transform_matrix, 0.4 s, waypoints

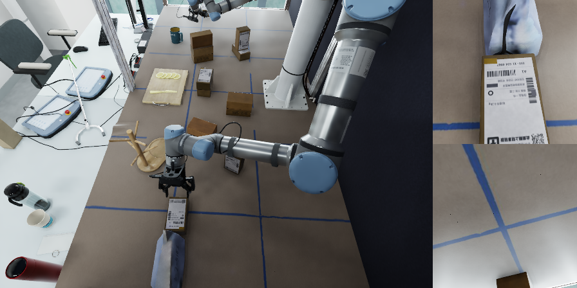R 600 -788 111, -9 -71 -70, 96 -25 13, 88. L 577 757 79, 0 48 -88, 100 -1 0, 87. Camera 408 1111 1003, 1 -57 -82, -100 -3 1
right matrix: 0.271 0.958 -0.090 0.600 0.656 -0.252 -0.711 -0.788 -0.704 0.134 -0.697 0.111; gripper: 0.088
left matrix: 0.010 1.000 0.003 0.577 0.876 -0.011 0.481 0.757 0.481 -0.002 -0.877 0.079; gripper: 0.087

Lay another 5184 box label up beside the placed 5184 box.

right matrix: 0.508 0.843 -0.175 0.576 0.668 -0.514 -0.538 -0.606 -0.543 0.156 -0.825 0.179
left gripper: 0.088
